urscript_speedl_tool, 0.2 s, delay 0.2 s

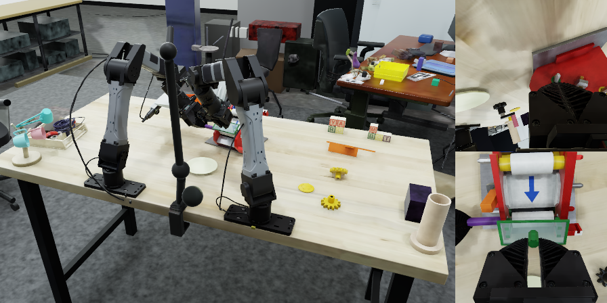R -14 622 1315, 33 82 47, 84 -3 -55, 14. L -97 667 1404, 62 78 -8, 53 -35 77, 0. Camera 740, 0 49 87, 100 0 0

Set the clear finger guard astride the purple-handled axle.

speedl(in_tool([-0.002, 0.003, 0.022, 0.03, -0.01, -0.03]), a=5) # right
rq_move(255) # right
speedl(in_tool([0.000, 0.000, 0.000, 0.00, 0.00, 0.00]), a=5) # left
rq_move(255) # left
